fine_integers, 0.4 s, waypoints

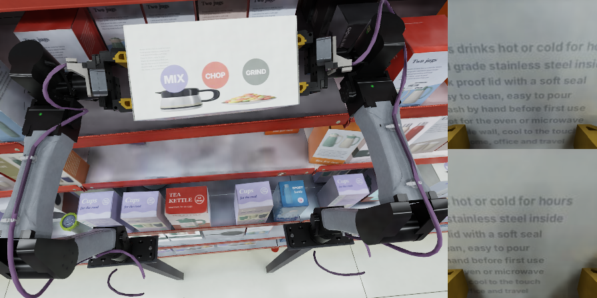R 241 -146 480, 0 100 0, 79 0 62, 68. L 235 125 475, -1 -100 1, -78 0 -62, 66. Camera -155 -6 840, 51 -3 -86, -8 -100 -2
24118,-14611,48031,-8163,-16775,-16823,6829,23476,12510,47533,7974,-16725,16821,6552

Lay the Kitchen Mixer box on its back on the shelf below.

21593,-13598,47431,-6978,-17589,-17973,6792,20952,11114,46733,6791,-17458,17803,6644
